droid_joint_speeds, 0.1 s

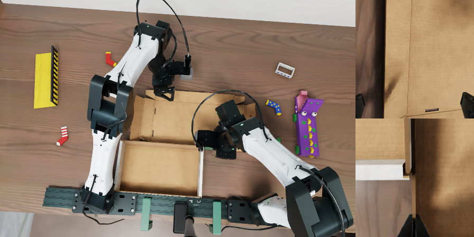R joints 28 86 43 -42 -12 -62, 204 -105 44, 0 23 -97, 100 -1 0, 2. L joints -18 137 118 -80 22 69, 393 63 84, -24 -33 -91, -96 -5 27, 87. Camera 10 23 925, 31 1 -95, 6 -100 1

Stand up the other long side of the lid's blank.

[-0.01, -0.01, 0.01, -0.02, -0.01, 0.03, 1.00, 0.00, 0.07, -0.35, 0.37, 0.02, 0.00, 0.05]
